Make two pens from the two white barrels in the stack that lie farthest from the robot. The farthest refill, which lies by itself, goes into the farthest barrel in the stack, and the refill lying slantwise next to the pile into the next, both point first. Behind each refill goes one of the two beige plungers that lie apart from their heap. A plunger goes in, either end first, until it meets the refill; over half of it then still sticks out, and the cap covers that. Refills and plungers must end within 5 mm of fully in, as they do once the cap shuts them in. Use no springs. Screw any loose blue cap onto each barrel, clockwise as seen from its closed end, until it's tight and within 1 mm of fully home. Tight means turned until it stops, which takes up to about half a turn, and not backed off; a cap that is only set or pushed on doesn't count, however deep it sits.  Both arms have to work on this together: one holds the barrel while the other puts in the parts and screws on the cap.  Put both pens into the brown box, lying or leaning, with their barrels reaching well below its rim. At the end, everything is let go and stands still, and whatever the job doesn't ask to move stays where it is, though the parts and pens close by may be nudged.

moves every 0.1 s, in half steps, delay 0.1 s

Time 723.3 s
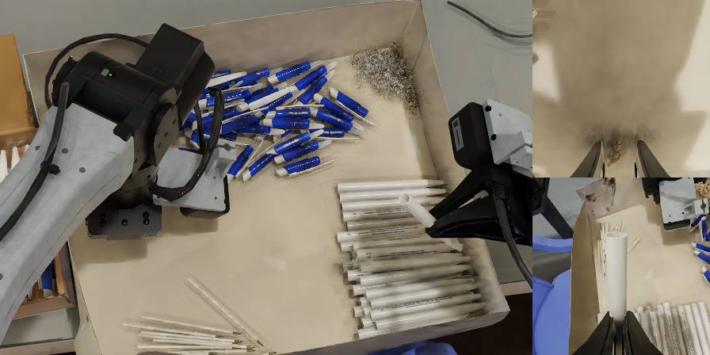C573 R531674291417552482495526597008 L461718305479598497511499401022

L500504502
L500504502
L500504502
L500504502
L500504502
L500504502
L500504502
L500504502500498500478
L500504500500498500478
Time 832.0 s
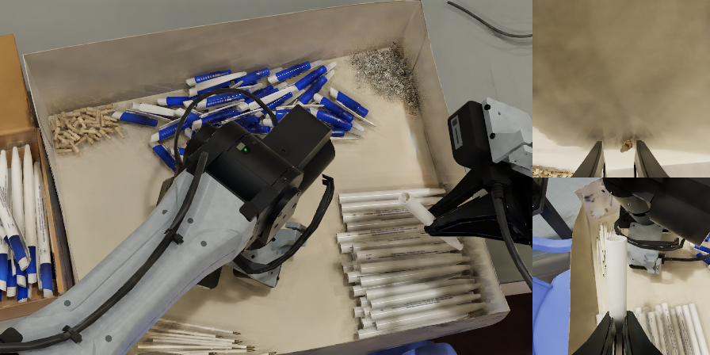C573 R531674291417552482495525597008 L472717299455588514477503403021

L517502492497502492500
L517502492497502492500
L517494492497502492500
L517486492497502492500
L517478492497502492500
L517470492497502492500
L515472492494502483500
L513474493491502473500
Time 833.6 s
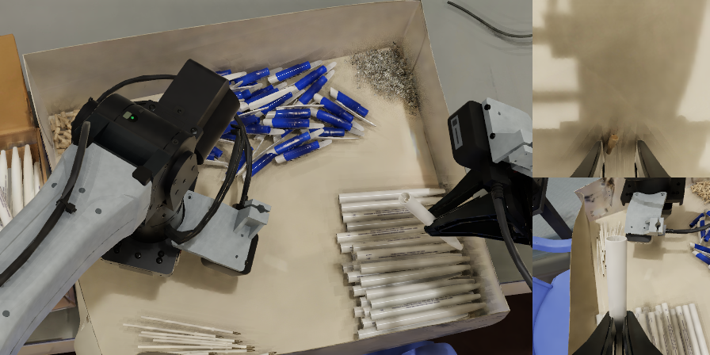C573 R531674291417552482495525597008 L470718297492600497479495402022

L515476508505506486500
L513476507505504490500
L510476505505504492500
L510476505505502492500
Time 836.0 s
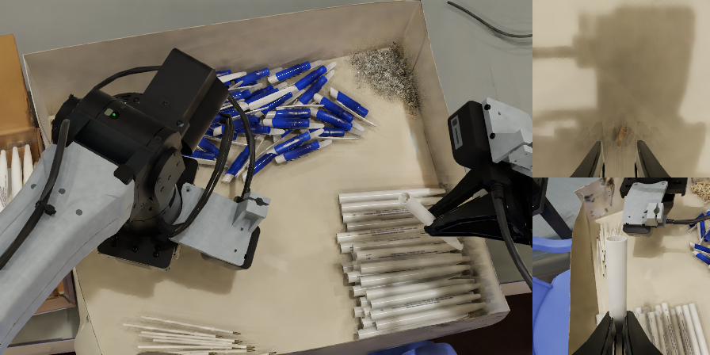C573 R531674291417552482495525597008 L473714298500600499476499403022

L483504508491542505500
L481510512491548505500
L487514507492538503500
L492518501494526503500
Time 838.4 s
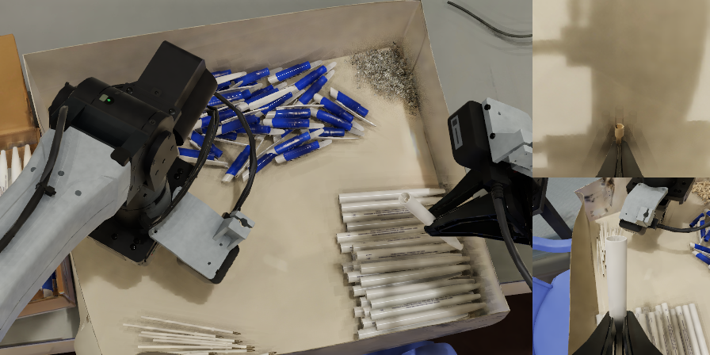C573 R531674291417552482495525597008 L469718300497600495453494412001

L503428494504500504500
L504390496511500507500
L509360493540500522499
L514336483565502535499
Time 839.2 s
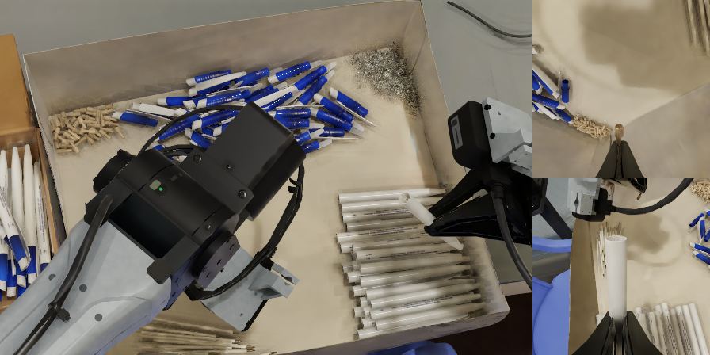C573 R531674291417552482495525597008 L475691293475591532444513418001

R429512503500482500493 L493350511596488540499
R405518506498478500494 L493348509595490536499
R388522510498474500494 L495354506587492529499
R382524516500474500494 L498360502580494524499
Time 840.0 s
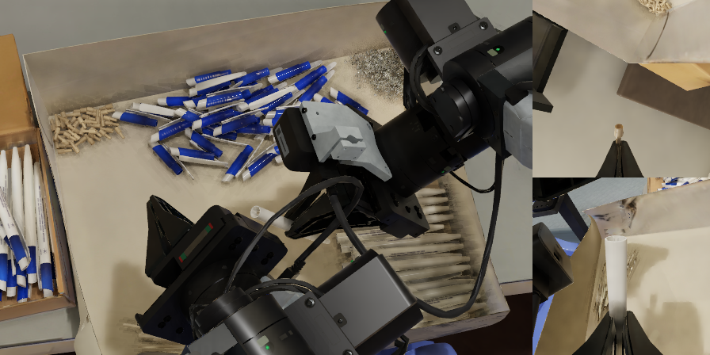C573 R501678292424552461470525592008 L477667294451543576435539435001

R445516506498488500494 L512474499520498498499
R457516504496492498494 L518482498518500500499
R476512501 L520488500516500500499
R488510499 L518486500516498498499
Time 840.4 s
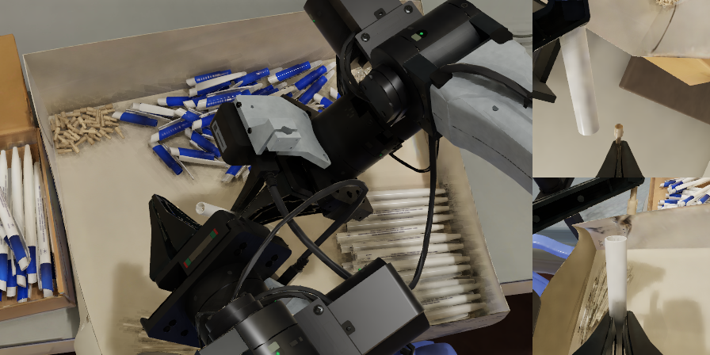C573 R491679293427552456463524590008 L478667293450539577434541437001

R496510498 L514478501517498496499
R498510498 L510472501515498495499
R498510498 L506466501515500495499
R496510498 L506464501515500495499
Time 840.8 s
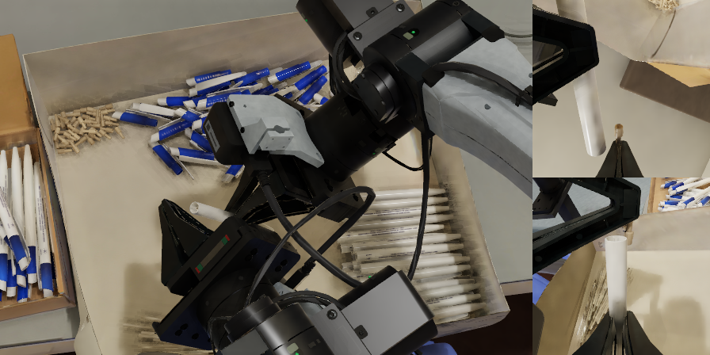C573 R491679293427552456463524590008 L479669293449537578434541437001

R498510498 L506466501513500495499
R498506498 L506468501513500495499
L506470501511500495499
L504474500509500495499
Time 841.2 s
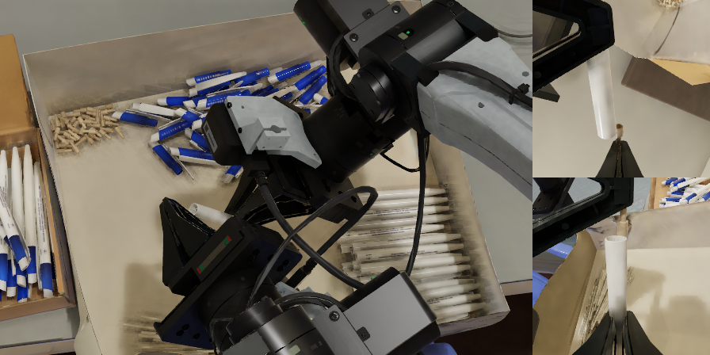C573 R491680293427552455463526589008 L480668293449536578434543438001

L504478500509500495499
L502484500506500497499
L498492500
L496494502
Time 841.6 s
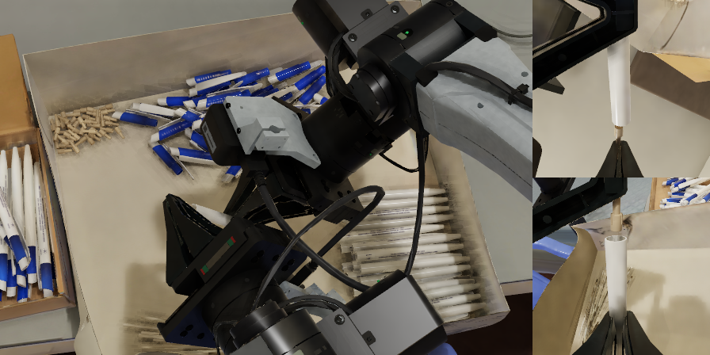C573 R490680293428552455463526589008 L481665293450533580434545440001

L496496500
L498496500
L496498500
hold
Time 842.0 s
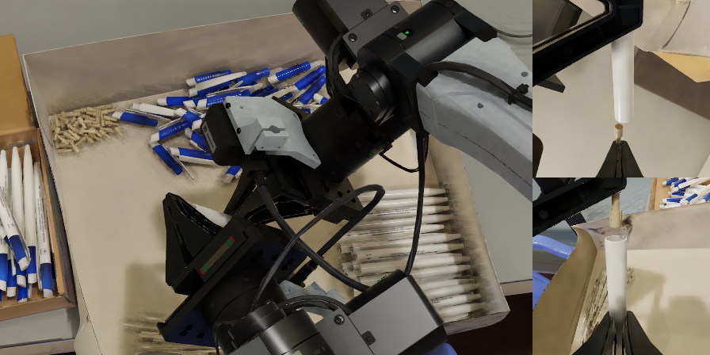C573 R490680293428552455463526589008 L481665293450533580435546440001

hold
hold
L500506500
L500506500
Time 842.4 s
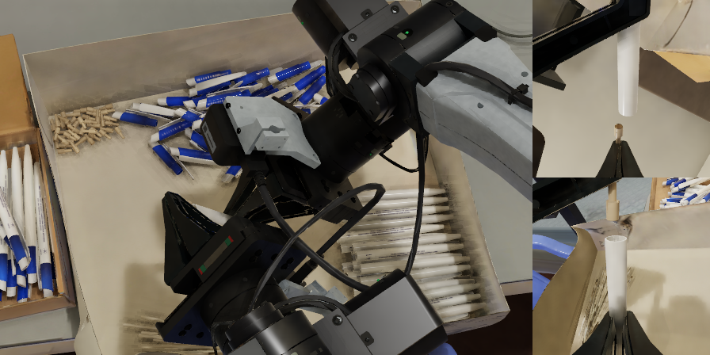C573 R490680293428552455463526589008 L481664293450533580435547440001

L500506498
L500506498
L498506500
L498506500
L498506500
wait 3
R500502500498502498494
R500502500494504497494 L502502500498500502499
R500502500494504497494 L502506500
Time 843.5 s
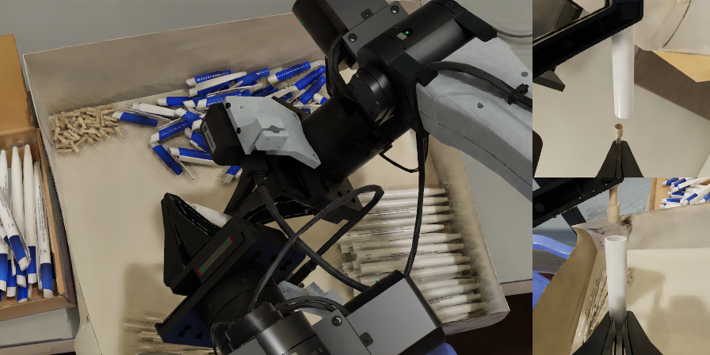C573 R490680293428552455463527589008 L481664293450533580435547440001

L504512500496500504499
L504516502496500504500
L504520502495500506500
L504520502495500506500
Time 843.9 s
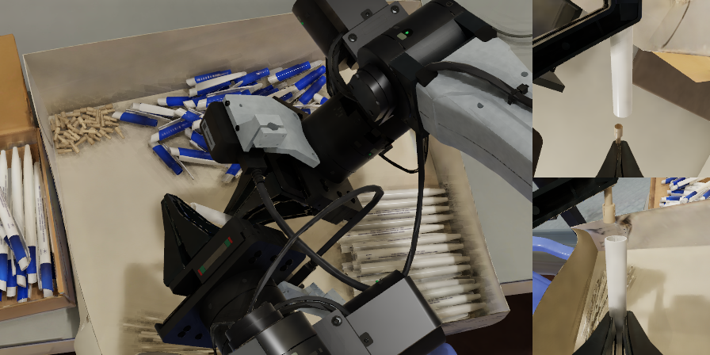C573 R490680293428552455465528589008 L481665293450533580435546440001

L506520503495500506499
L508522503496500504500
L510524503
L510524503
L508522503
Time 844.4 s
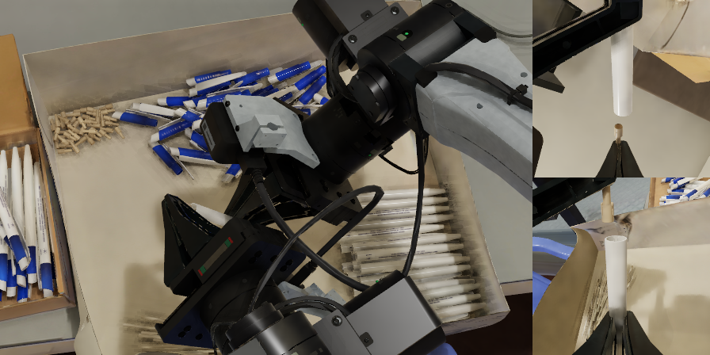C573 R490681293428552455465529589008 L481665293450533580435546440001

L508518503
L506516505
L506516503
L506514503
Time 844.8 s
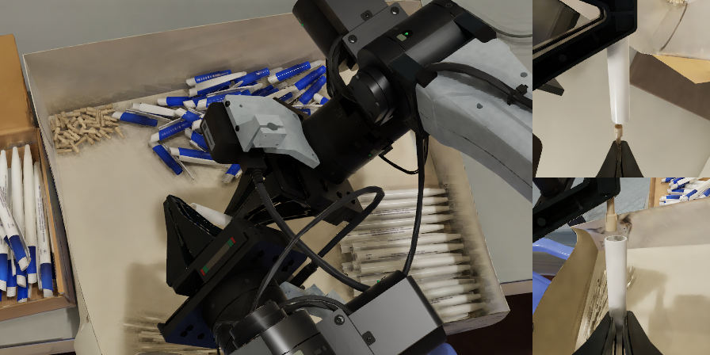C573 R491681293428552455465529589008 L481666293450534580434545439001

L504506502
hold
hold
hold
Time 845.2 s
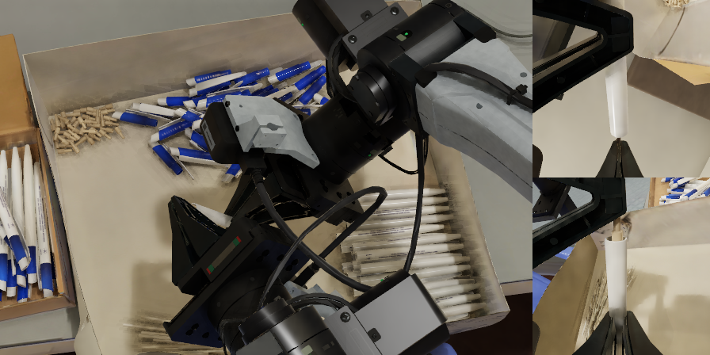C573 R491681293428552455465529589008 L481668294449534579434544439001

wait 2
L502502500
L504504500
L504504500
L504504500
hold
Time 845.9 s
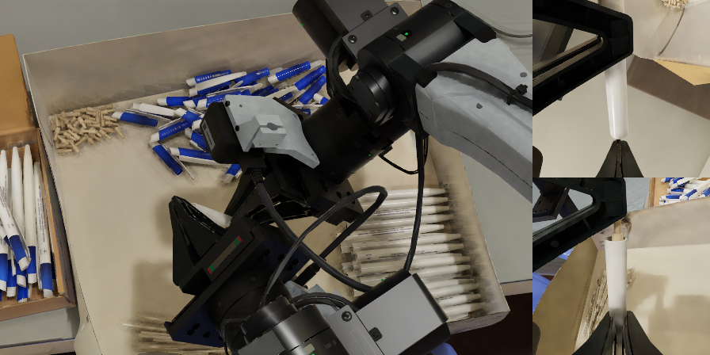C573 R490681293428552455465529589008 L482668294449534579434544439001

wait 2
L502500500500502498518
L502500500500502498518
L500500498500502500513
hold
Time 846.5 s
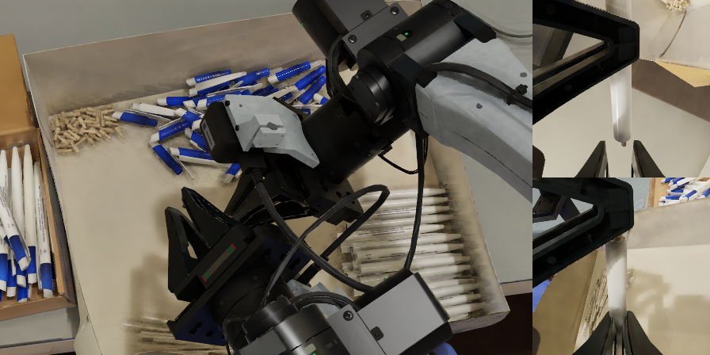C573 R490681293427552455465529589008 L482668294450534579435545439018

L496500496
L496498498
R512512499 L495480489
R524526501 L492464481500500498500
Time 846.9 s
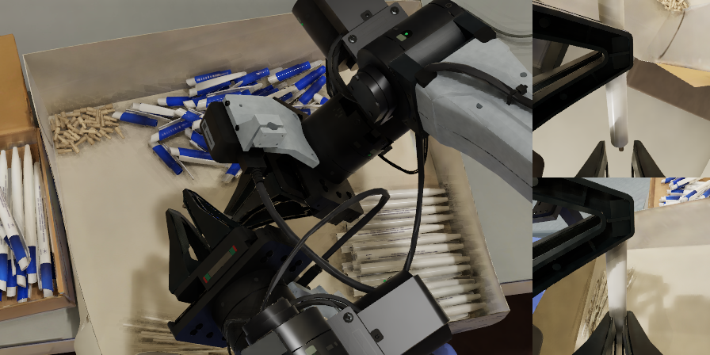C573 R490681293427552455465529589008 L482669294450534579434544439018

R559518496502508500494 L495460485492496479500
R586500501506516501494 L500456496486490458500
R614468502512526503494 L510466515479484431500
R624438505519530508494 L517486528473480417500
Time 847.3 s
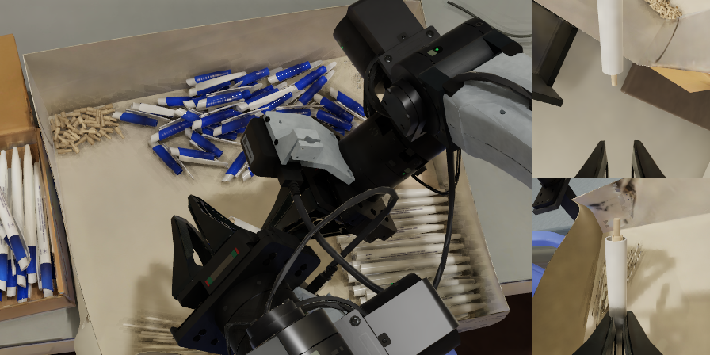C573 R501687291427552456472536589008 L484666292453543577438546437018

R618434502519528508494 L514512538463478410500
R609446497516526504494 L522526539460480405500
R591464491508520501494 L534538538456482403500
R578472484504516500494 L547542535456482401500
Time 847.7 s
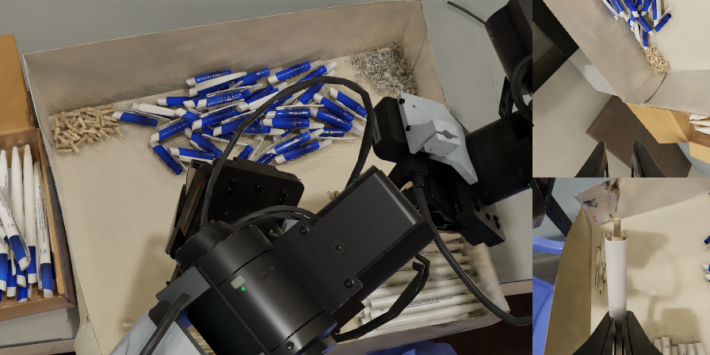C573 R520678293418552475488528595008 L485665299470570564468556424018

R560476484504510500494 L558538538457482397500
R546478483504506500494 L564540543459482397500
R526482483 L568538543457484395500
R514486483 L570532546459482393500
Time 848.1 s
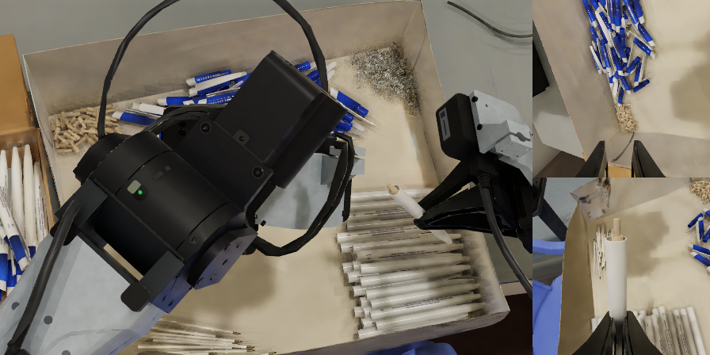C573 R529675293416552482496527596008 L489670304501589546502546411018

R505490486 L573528548459482391500
R505490488 L574528546459484391500
R505490490 L576542546462486403500
R505490490 L575554548466486418500
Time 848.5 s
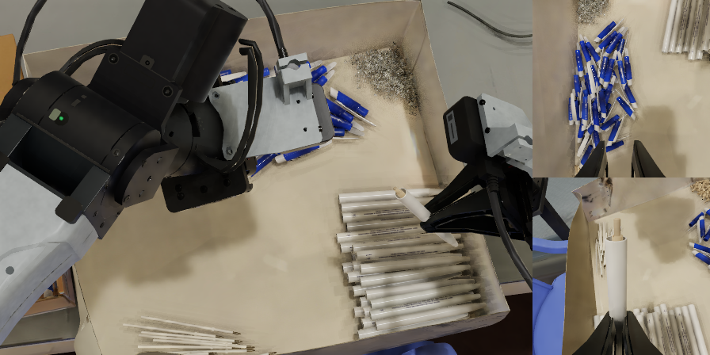C573 R530675292416552481495527596008 L494676311538587531529520406018

R503492492 L570586542475492451500
R503494494 L563614535480496480500
L547622529484498498500
L537614526489498507500
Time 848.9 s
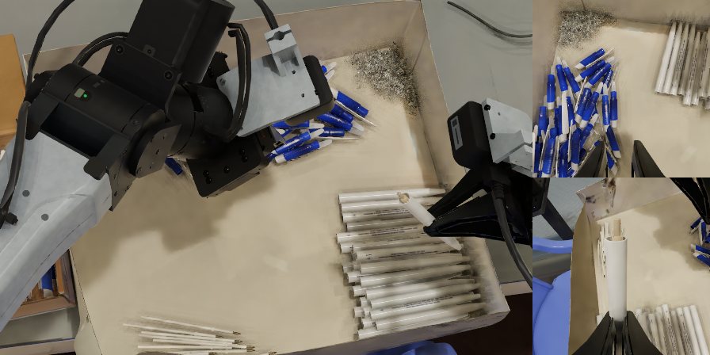C573 R530674291416552482495525597008 L501692316553582521537500407018

L535582526495500508500
L530560525501498508500
L522544524501498506500
L510540515499498506500
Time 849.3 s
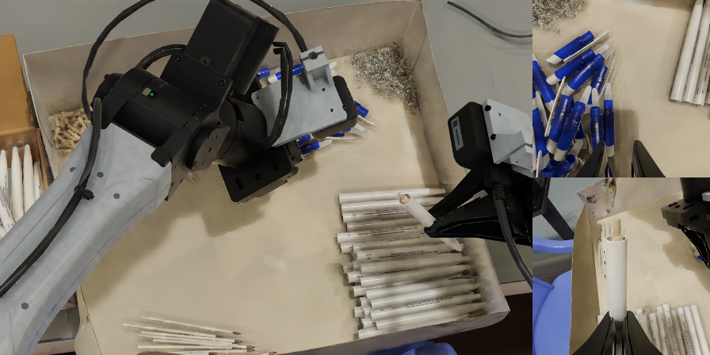C573 R530674291416552482495526597008 L505707318548586517536498407018

L507528513
L503518508
L505508507
L505504507
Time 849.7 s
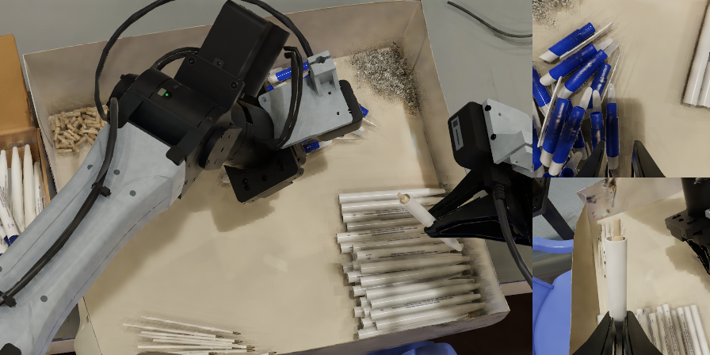C573 R530674291416552482495526597008 L506711318545588517537499407018

L507504507
L507504507
L505504507
L504506502
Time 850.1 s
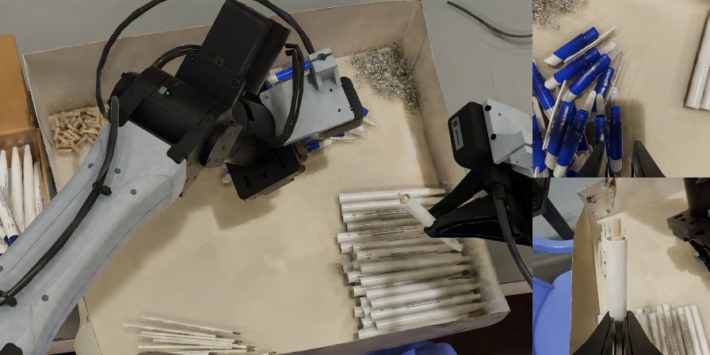C573 R531674291416552482495526597008 L506711319545587518537499407018

L502506498
hold
hold
hold
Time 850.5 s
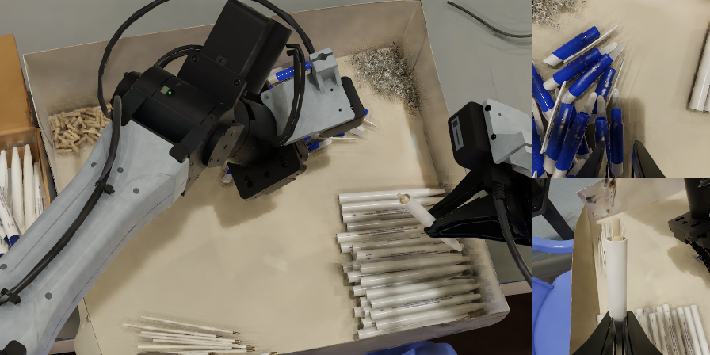C573 R531674291416552482495526597008 L506712319545588517537499407018

L504502498498498500500
L504506496498496500500
L504510496
L504516498
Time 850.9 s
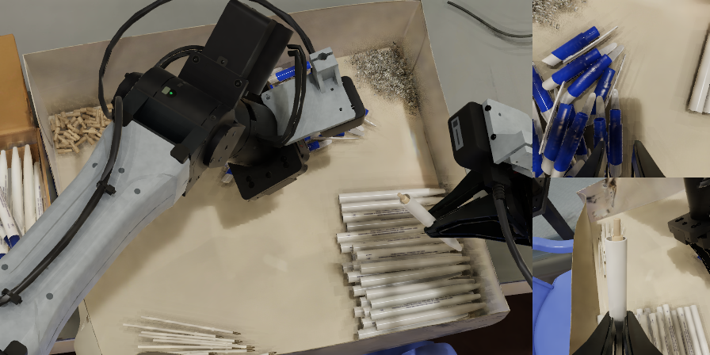C573 R531674291416552482495526597008 L507712319545588517539498408018

L502520498
L498524500
L498528496
L499528494
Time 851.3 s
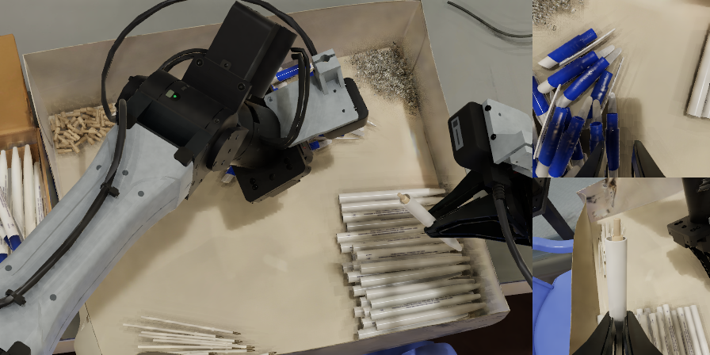C573 R531674291416552482495526597008 L507713319545587517539498408018

L503524494
L505518494
L501518492
L500516496
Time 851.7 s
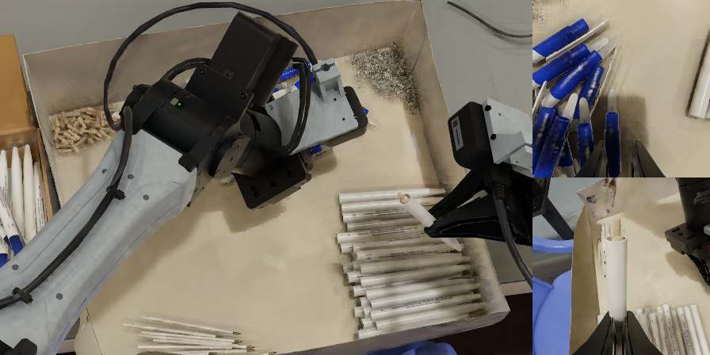C573 R531674291416552482495525597008 L508716318545588516539497408018

L498508500
L498502504
L498502502
L498502502
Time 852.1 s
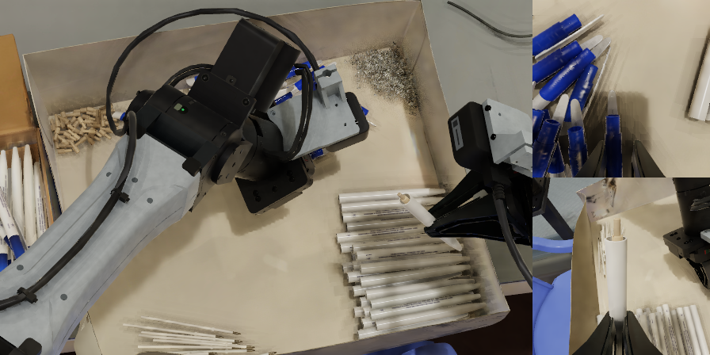C573 R531674291416552482495525597008 L508717317545588516539497408018

L496504502
L496504500
L494502497
L492504495
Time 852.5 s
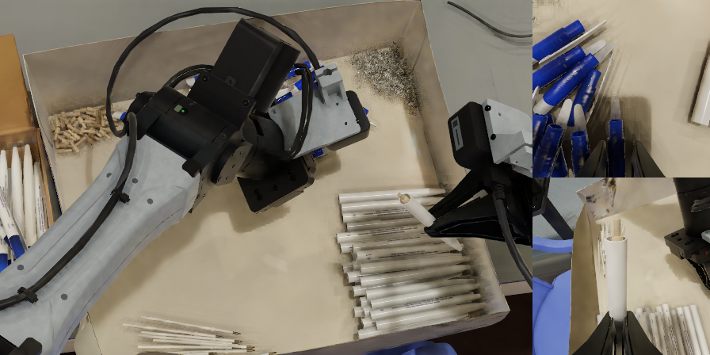C573 R531674291416552482495525597008 L508717318546587518539498408018

L492504495
L492504495
L492502495498500504482
L492504495498500504482
